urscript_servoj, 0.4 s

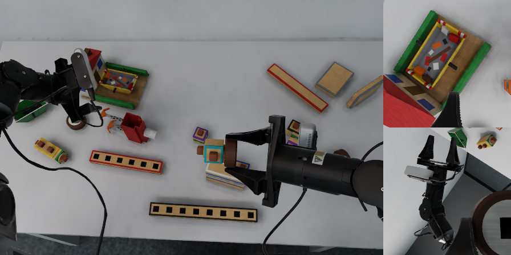R joints 30 60 -49 60 40 70, 202 -43 302, 35 85 -40, -81 5 -59, 51. L joints 10 98 -74 -32 54 100, 407 276 156, 38 -36 -85, -91 -31 -27, 69. Camera 1 -6 849, 41 6 -91, 1 -100 -6
servoj([0.5286, 1.0444, -0.8563, 1.0509, 0.6977, 1.2304]) # right
rq_move(125) # right
servoj([0.1808, 1.7143, -1.2923, -0.5550, 0.9408, 1.7393]) # left
rq_move(78) # left

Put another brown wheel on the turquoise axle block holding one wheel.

rq_move(233) # right
servoj([0.3164, 1.8329, -1.3407, -0.5839, 1.0095, 1.7934]) # left
rq_move(76) # left
